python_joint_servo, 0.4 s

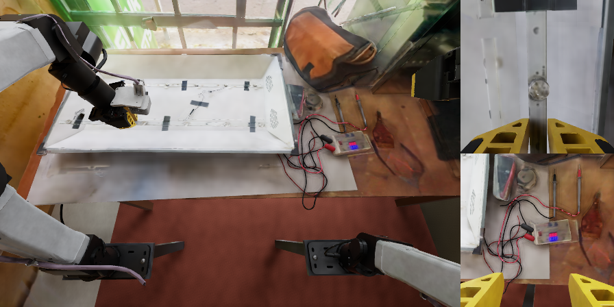R joints -12 78 99 -85 -6 -12, 275 -342 313, 46 2 -89, 2 -100 -1, 47. L joints 0 110 90 -74 16 92, 346 258 112, -6 -26 -96, -100 3 5, 12. Camera 56 -3 563, 39 -1 -92, -1 -100 0
right.servo_j([-0.213, 1.354, 1.723, -1.479, -0.110, -0.203])
right.gripper.move(0.047)
left.servo_j([0.007, 1.913, 1.565, -1.288, 0.273, 1.613])
left.gripper.move(0.012)

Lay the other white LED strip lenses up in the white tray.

right.gripper.move(0.048)
left.servo_j([-0.009, 2.129, 1.739, -1.222, 0.274, 1.592])
left.gripper.move(0.000)
